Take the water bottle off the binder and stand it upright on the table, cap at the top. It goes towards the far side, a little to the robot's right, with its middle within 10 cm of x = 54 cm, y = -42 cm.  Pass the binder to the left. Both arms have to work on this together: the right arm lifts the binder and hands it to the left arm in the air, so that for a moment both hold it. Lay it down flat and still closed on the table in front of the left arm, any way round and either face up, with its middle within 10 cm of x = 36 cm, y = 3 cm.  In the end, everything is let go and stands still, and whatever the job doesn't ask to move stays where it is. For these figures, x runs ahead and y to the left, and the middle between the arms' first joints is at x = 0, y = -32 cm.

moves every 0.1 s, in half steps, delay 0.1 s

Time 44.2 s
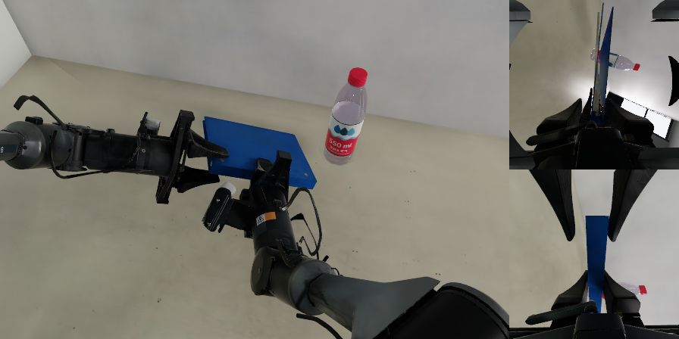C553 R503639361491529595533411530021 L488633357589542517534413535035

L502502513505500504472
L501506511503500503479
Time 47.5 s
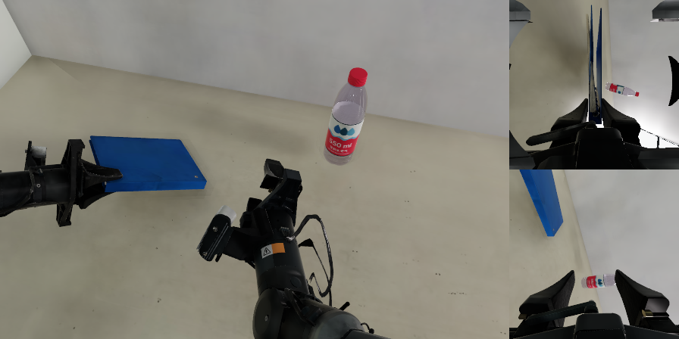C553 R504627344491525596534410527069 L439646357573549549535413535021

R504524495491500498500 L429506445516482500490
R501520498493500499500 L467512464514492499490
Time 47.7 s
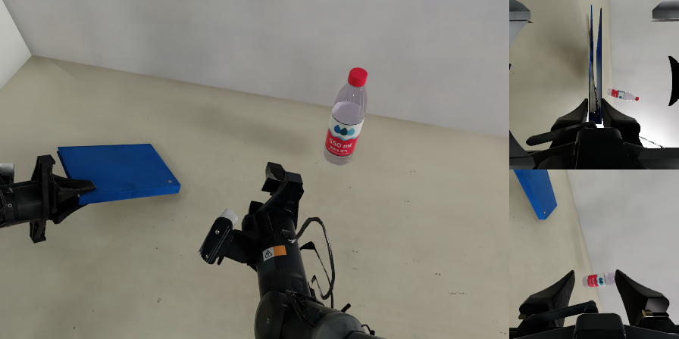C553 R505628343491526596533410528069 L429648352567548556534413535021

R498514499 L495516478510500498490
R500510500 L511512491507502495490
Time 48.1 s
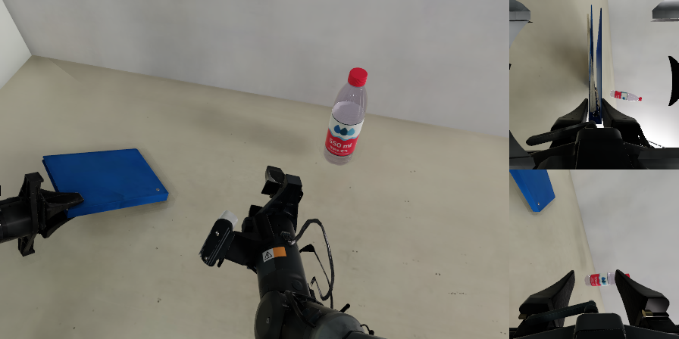C553 R505630343491529595533411530069 L425651349565547560536412530021

L514508493495500493505
L512512492491500495519
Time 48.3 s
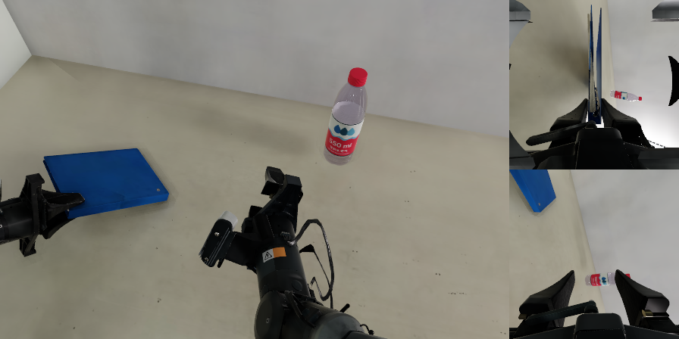C553 R505630343491529595533411530069 L425651349565547560536412530025

L509518492488500498514
L508524494486498501523
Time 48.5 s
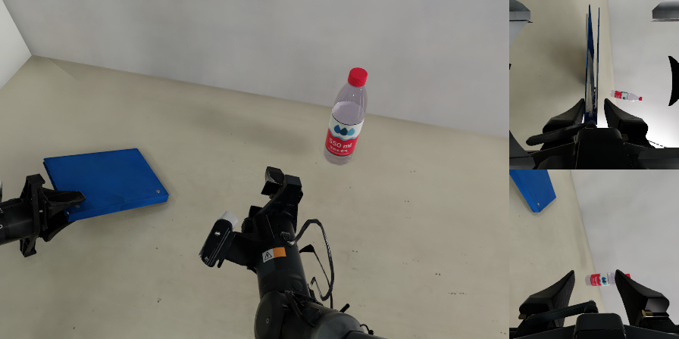C553 R505630343491529595533411530069 L425652349565548560537412530037

L507530495485498503516
L505536494483498504517
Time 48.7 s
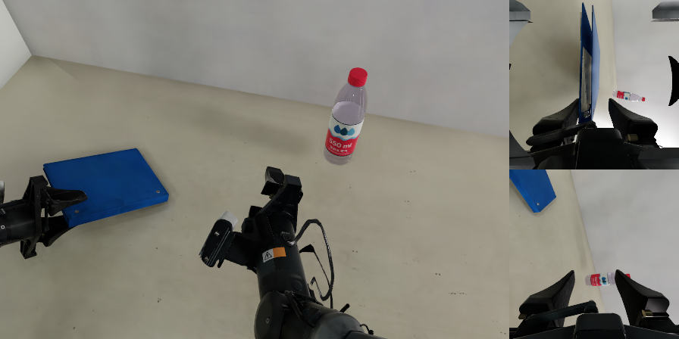C553 R505630343491529595533411530069 L425653349564550558538414533052

L502540494484498507510
L498540493485498505507
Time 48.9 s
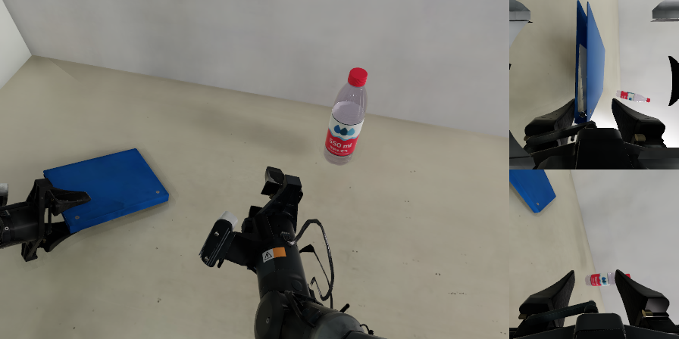C553 R505630343491529595533411530069 L426656348563554556541416535062

L495538490488498505500
L486528483488498505500
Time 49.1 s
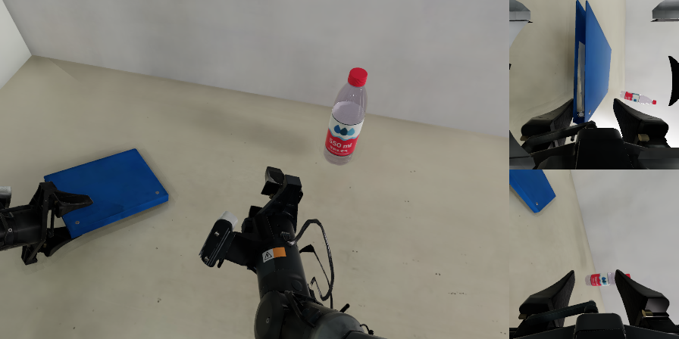C553 R505630343491529595533411530069 L425659348561557554543418538066

L478522476490498505500
L473504470490498505500
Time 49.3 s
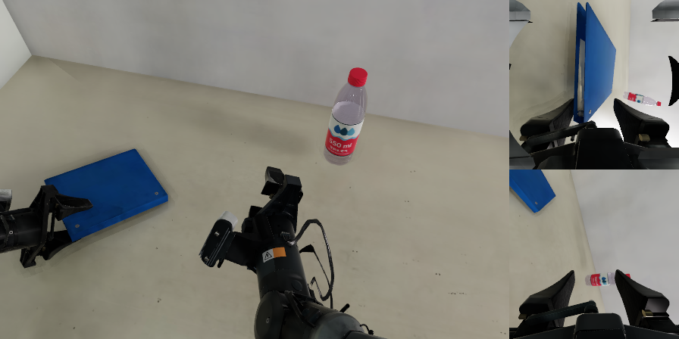C553 R505630343491529595533411530069 L423661347560560554544420540067

L473490464489500504500
L477464462489500504509
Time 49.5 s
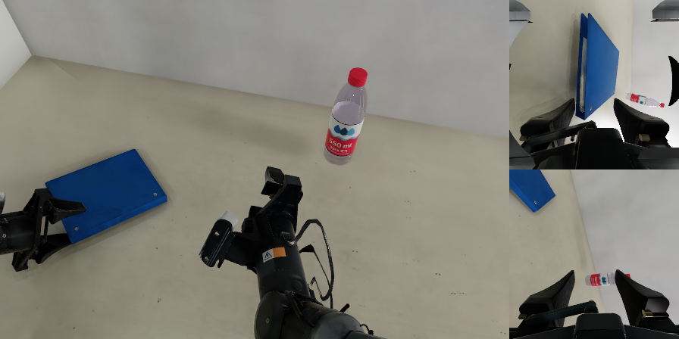C553 R505630343491529595533411530069 L420661345558562553546421541067

L479442463486500504509
L485446471487500502508
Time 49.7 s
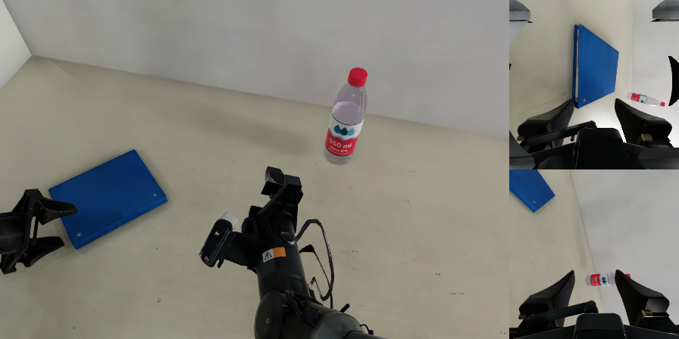C553 R505630343491529595533411530069 L418658343556564552548423542073

L491456477489500501500
L500478484493500499500
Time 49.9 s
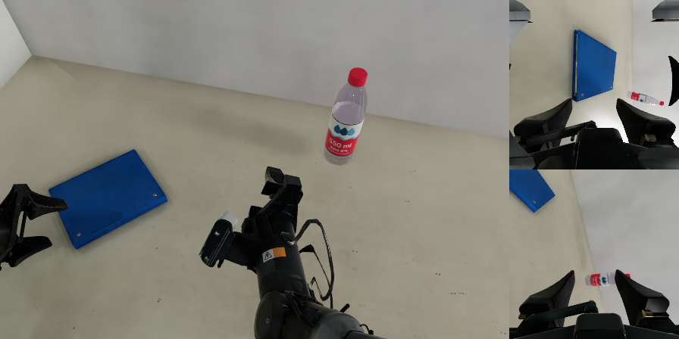C553 R505630343491529595533411530069 L416653341555566550549425544078

L503490490494500498500
L504498493
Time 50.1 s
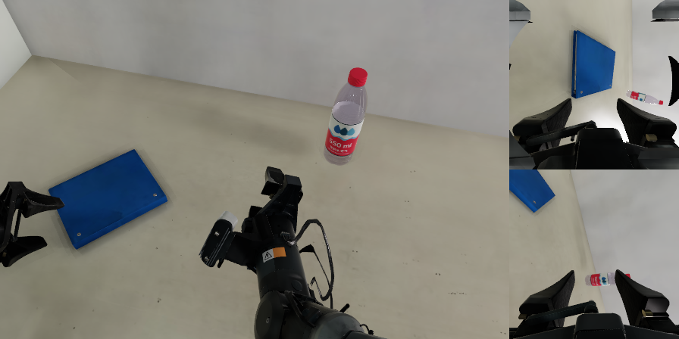C553 R505630343491529595533411530069 L416651340555567549550426545079

L504500495
L503500497
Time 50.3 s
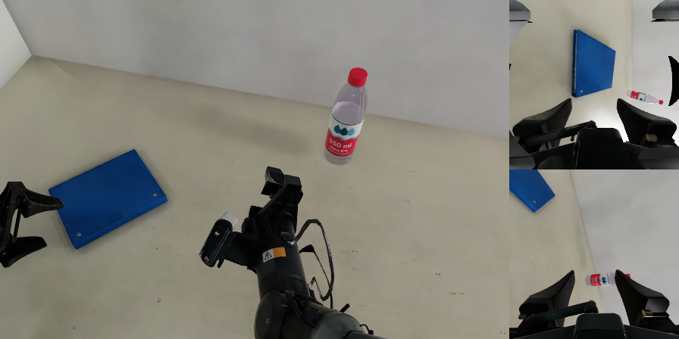C553 R505630343491529595533411530069 L416651340555567549550426545079

L503500497
hold
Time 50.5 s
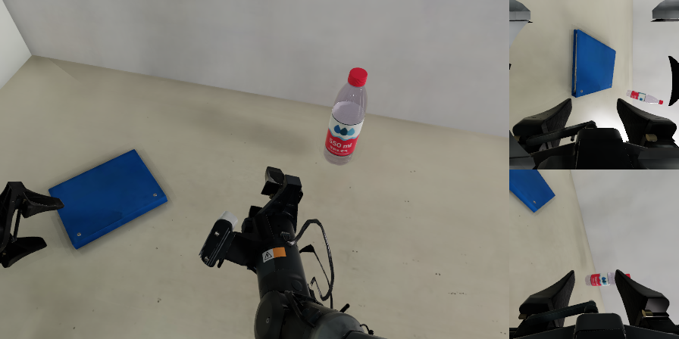C553 R505630343491529595533411530069 L416651340556567549550426545079

hold
hold
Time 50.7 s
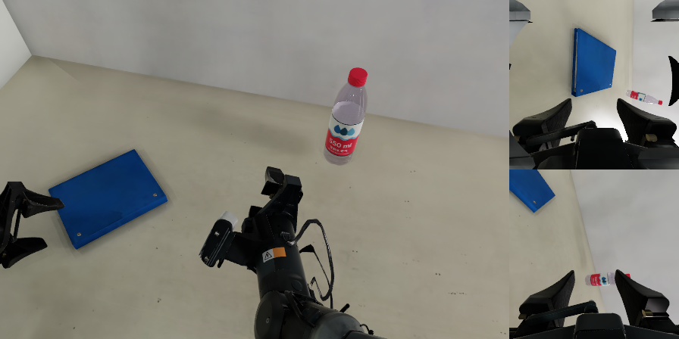C553 R505630343491529595533411530069 L416651340556567548549426546079

hold
hold
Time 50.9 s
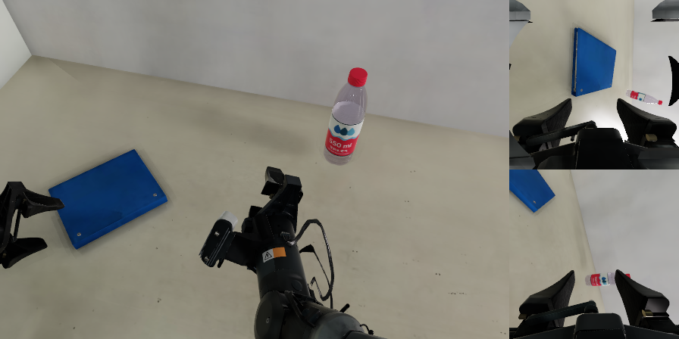C553 R505630343491529595533411530069 L416651340556567548549426546079

hold
hold
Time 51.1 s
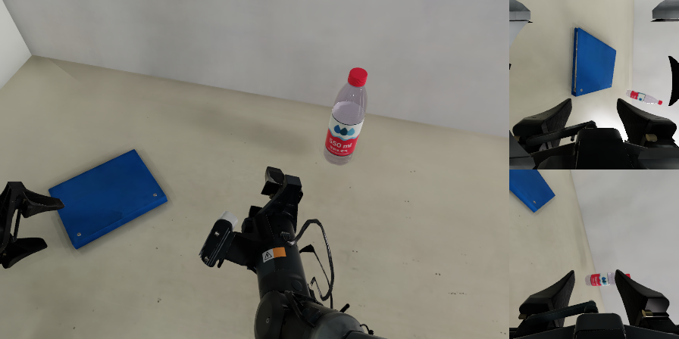C553 R505630343491529595533411530069 L416651340556567548549426546079

hold
hold
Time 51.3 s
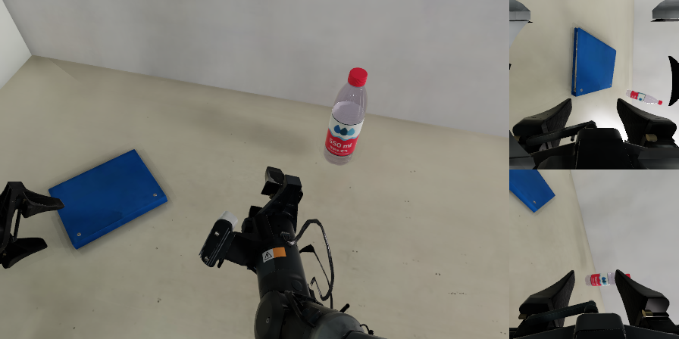C553 R505630343491529595533411530069 L416651340556567548549426546079

hold
hold
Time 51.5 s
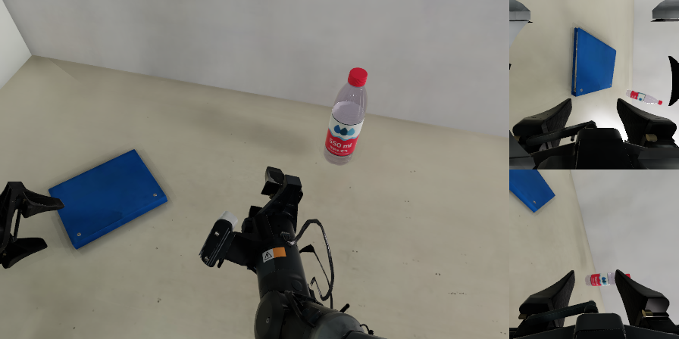C553 R505630343491529595533411530069 L416651340556567548549426546079

hold
hold
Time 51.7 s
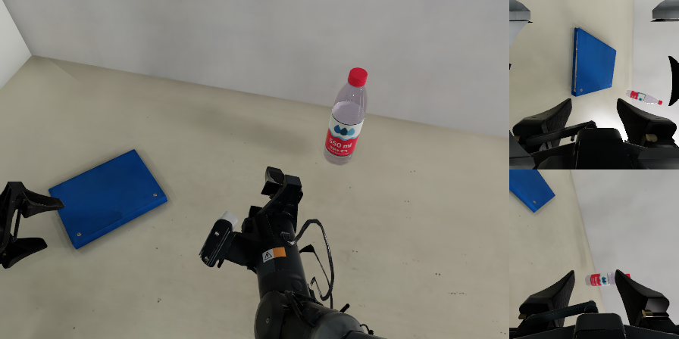C553 R505630343491529595533411530069 L416651340556567548549426546079

hold
hold
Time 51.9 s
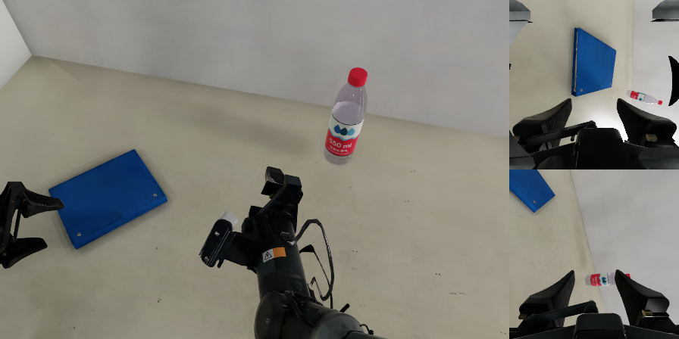C553 R505630343491529595533411530069 L416651340556567548549426546079

done
